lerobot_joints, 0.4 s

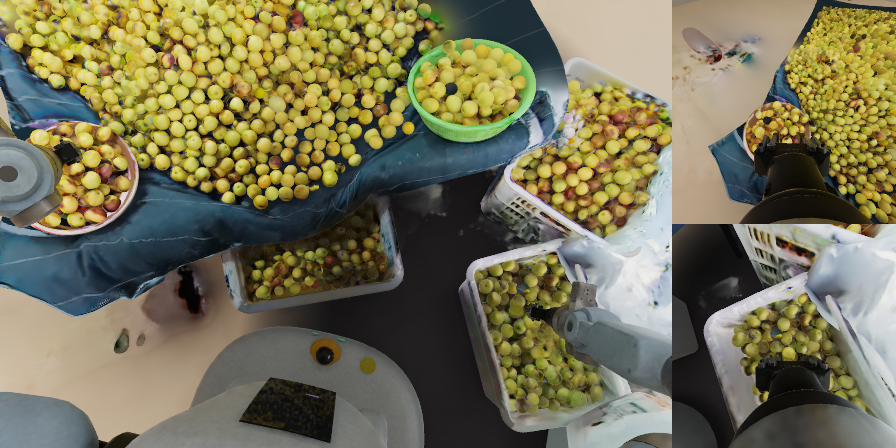R joints 9 37 -118 67 120 -3 -1, 344 -497 200, 20 1 -98, 0 -100 -1, 31. L joints 10 8 34 -122 -139 3 -69, 371 526 594, 34 42 -84, 74 -67 -3, 40. Camera 175 -23 1357, 24 5 -97, 21 -98 0
{"right_j1.pos": 8.9, "right_j2.pos": 37.2, "right_j3.pos": -118.1, "right_j4.pos": 66.9, "right_j5.pos": 120.2, "right_j6.pos": -3.1, "right_j7.pos": -0.6, "right_grip.pos": 30, "left_j1.pos": 10.0, "left_j2.pos": 7.7, "left_j3.pos": 34.2, "left_j4.pos": -122.1, "left_j5.pos": -139.4, "left_j6.pos": 3.2, "left_j7.pos": -69.0, "left_grip.pos": 39}

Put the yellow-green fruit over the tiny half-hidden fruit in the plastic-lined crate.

{"right_j1.pos": 8.2, "right_j2.pos": 37.6, "right_j3.pos": -117.8, "right_j4.pos": 66.0, "right_j5.pos": 120.5, "right_j6.pos": -2.8, "right_j7.pos": -0.9, "right_grip.pos": 26, "left_j1.pos": 10.0, "left_j2.pos": 7.7, "left_j3.pos": 34.2, "left_j4.pos": -122.1, "left_j5.pos": -139.4, "left_j6.pos": 3.2, "left_j7.pos": -69.0, "left_grip.pos": 40}
